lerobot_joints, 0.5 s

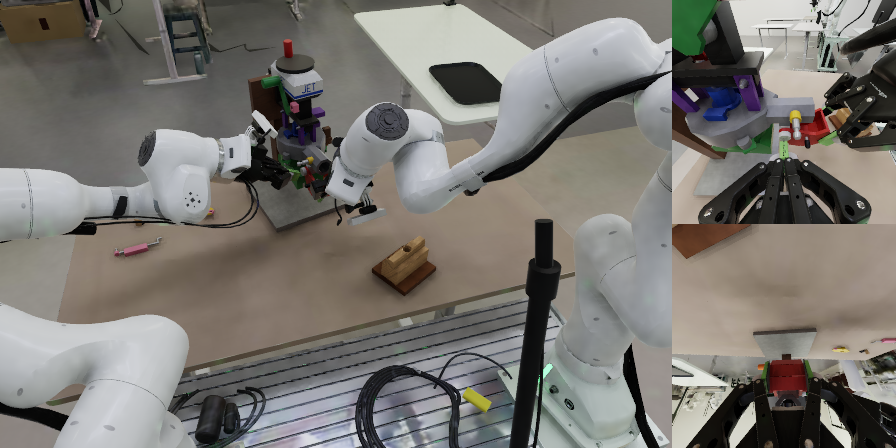R joints 80 -5 -35 -134 -47 152 -107, 442 0 157, 55 13 -82, -21 98 2, 55. L joints -114 -59 91 -140 38 173 35, 504 69 177, 22 -83 -51, -97 -26 0, 0. Camera -397 231 834, 72 -21 -66, -28 -96 0
{"right_j1.pos": 79.6, "right_j2.pos": -4.8, "right_j3.pos": -34.6, "right_j4.pos": -133.7, "right_j5.pos": -47.2, "right_j6.pos": 151.9, "right_j7.pos": -107.4, "right_grip.pos": 63, "left_j1.pos": -114.2, "left_j2.pos": -58.8, "left_j3.pos": 90.6, "left_j4.pos": -140.3, "left_j5.pos": 37.7, "left_j6.pos": 172.8, "left_j7.pos": 34.6, "left_grip.pos": 0}

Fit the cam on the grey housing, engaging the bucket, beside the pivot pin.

{"right_j1.pos": 79.6, "right_j2.pos": -4.8, "right_j3.pos": -34.6, "right_j4.pos": -133.7, "right_j5.pos": -47.2, "right_j6.pos": 151.9, "right_j7.pos": -107.4, "right_grip.pos": 17, "left_j1.pos": -105.1, "left_j2.pos": -56.6, "left_j3.pos": 87.8, "left_j4.pos": -145.5, "left_j5.pos": 36.2, "left_j6.pos": 174.2, "left_j7.pos": 29.3, "left_grip.pos": 17}
